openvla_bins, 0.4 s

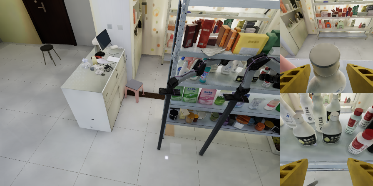R 1145 -146 1388, 13 -21 97, 99 10 -11, 66. L 841 -373 1645, 7 -43 90, 100 6 -4, 62. Camera 1031, 0 -72 -69

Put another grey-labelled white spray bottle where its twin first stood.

128 128 128 128 128 128 180 128 128 128 128 128 128 168
